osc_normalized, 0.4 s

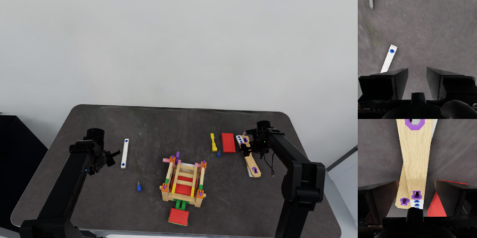R 464 -315 47, 26 7 -96, -21 98 1, 58. L 304 365 145, 24 16 -96, -55 83 1, 28. Camera -55 41 886, 66 1 -75, 4 -100 2

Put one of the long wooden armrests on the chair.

[0.003, -0.002, -0.006, -0.005, -0.001, 0.004, -0.33, 0.000, 0.000, 0.000, 0.000, 0.000, 0.000, 0.34]
